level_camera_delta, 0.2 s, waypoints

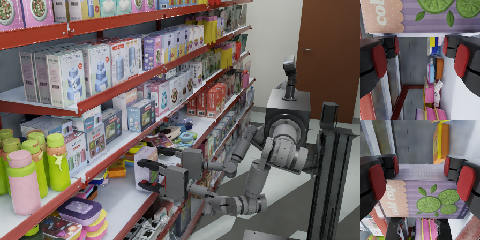R -151 965 1947, -98 0 22, 0 100 0, 106. L -211 964 1793, -85 1 52, -2 100 -4, 106. Base. Camera 774, 0 34 94, 100 0 0

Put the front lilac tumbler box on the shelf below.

R500506497500500500500 L500506502500500500500 B500500500
